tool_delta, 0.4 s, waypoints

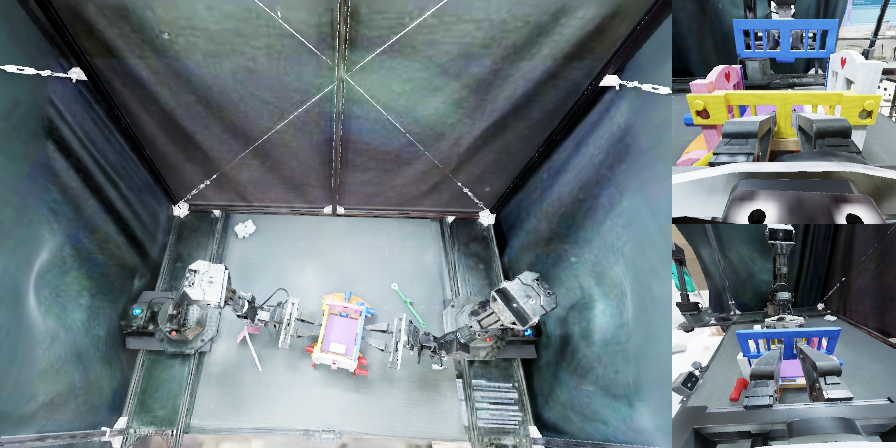R 104 1045 203, -98 1 20, 20 0 98, 16. L -24 1119 231, 98 -1 -20, -20 0 -98, 15. Camera 1215, 2 88 47, 100 -2 0

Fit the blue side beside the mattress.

R492500500500500500484 L498499499501499500485
